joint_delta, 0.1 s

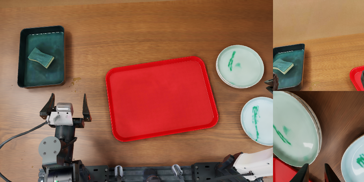R joints -43 100 68 -50 -24 23, 293 -433 106, 38 20 -91, -82 -39 -42, 20. L joints 6 1 0 -5 8 7, 242 258 185, 100 -2 -9, -3 -100 -9, 97. Camera 41 43 888, 30 0 -95, -3 -100 -1

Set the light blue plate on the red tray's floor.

R521493470547519553502
